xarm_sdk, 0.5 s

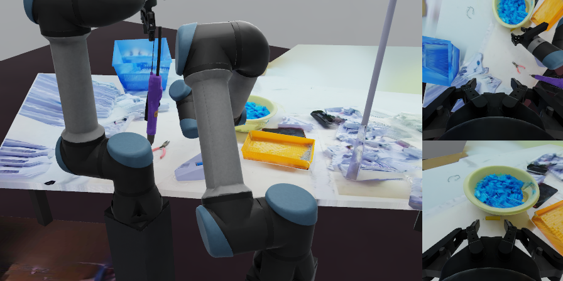R 518 238 52, 69 -14 -71, -20 -98 0, 61. L 456 498 369, 1 1 -100, -65 -76 -1, 85. Camera -682 -410 794, 74 42 -52, 49 -87 0
right.set_servo_cartesian([517.7, 238.2, 51.7, 179.6, -45.1, -11.2])
right.set_gripper_position(611)
left.set_servo_cartesian([456.0, 497.8, 368.7, -179.2, -0.2, -40.7])
left.set_gripper_position(850)

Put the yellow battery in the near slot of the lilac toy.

right.set_servo_cartesian([546.6, 230.3, 22.1, 179.2, -44.8, -11.5])
right.set_gripper_position(610)
left.set_servo_cartesian([456.1, 498.0, 368.5, -179.1, -0.2, -40.7])
